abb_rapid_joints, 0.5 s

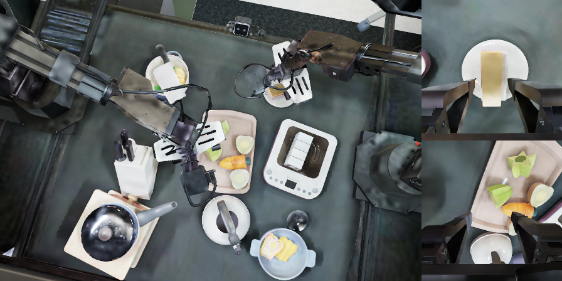R joints -10 11 15 0 49 54, 68 -35 100, 5 25 -97, -46 86 20, 55. L joints -25 11 22 -1 57 -56, -153 142 48, -1 1 -100, -85 -52 0, 38. Camera 160 13 759, -18 -4 -98, -22 98 0
T_ROB_R: MoveAbsJ [-9.6,11.1,14.7,-0.2,48.5,53.7], vmax, fine, tool0;
T_ROB_R: g_MoveTo 55.4;
T_ROB_L: MoveAbsJ [-24.8,10.7,22.1,-1.3,57.0,-55.5], vmax, fine, tool0;
T_ROB_L: g_MoveTo 37.9;

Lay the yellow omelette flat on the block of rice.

T_ROB_R: g_MoveTo 54.1;
T_ROB_L: MoveAbsJ [-26.2,7.0,19.5,-1.3,63.5,-55.3], vmax, fine, tool0;
T_ROB_L: g_MoveTo 40.4;
